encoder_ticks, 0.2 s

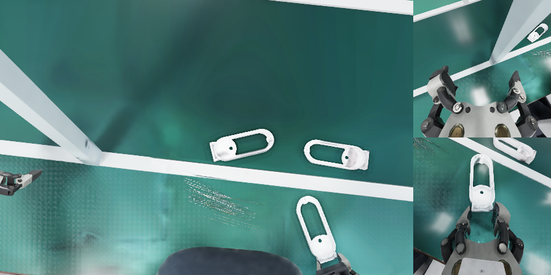R joints -39 -23 -47 -103 -9 40 -54, 210 -285 24, 79 29 -54, 42 -90 14, 47. L joints 103 -69 -136 -112 33 -49 -67, 346 455 251, 74 -29 -61, -36 -93 1, 121. Camera 182 20 1312, 23 3 -97, 12 -99 0
1600,1781,1518,873,1943,2498,1430,47,3218,1265,495,775,2428,1494,1290,121

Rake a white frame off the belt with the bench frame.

1601,1781,1518,873,1942,2498,1431,85,3218,1265,495,775,2428,1494,1290,121
